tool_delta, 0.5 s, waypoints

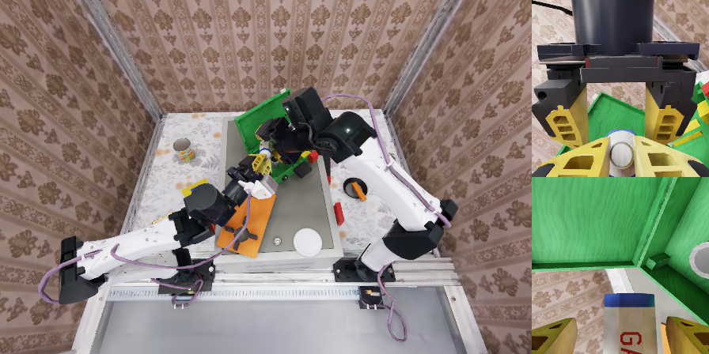R -8 489 385, -60 68 43, 60 73 -33, 56. L -19 477 326, 62 -14 77, 59 73 -34, 13. Camera 845, -3 87 50, 100 3 0

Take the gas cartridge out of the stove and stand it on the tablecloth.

R509519442497502482501 L464452444503480480487
